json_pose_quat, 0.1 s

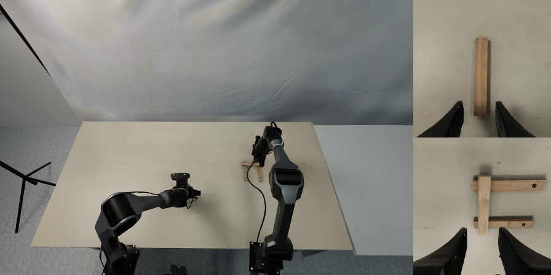R 428 -286 82, 2 16 -99, -100 2 -2, 38. L 273 68 41, 45 3 -89, 0 -100 -3, 36. Camera -99 -50 1043, 56 1 -83, 0 -100 -1
{"right": {"position": [0.428, -0.286, 0.082], "rotation": [0.063, -0.696, 0.713, 0.049], "gripper": 0.038}, "left": {"position": [0.273, 0.068, 0.041], "rotation": [0.016, -0.972, 0.002, -0.233], "gripper": 0.036}}

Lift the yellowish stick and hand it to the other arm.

{"right": {"position": [0.425, -0.283, 0.081], "rotation": [0.066, -0.697, 0.709, 0.078]}, "left": {"position": [0.272, 0.068, 0.040], "rotation": [0.012, -0.972, 0.003, -0.235], "gripper": 0.035}}
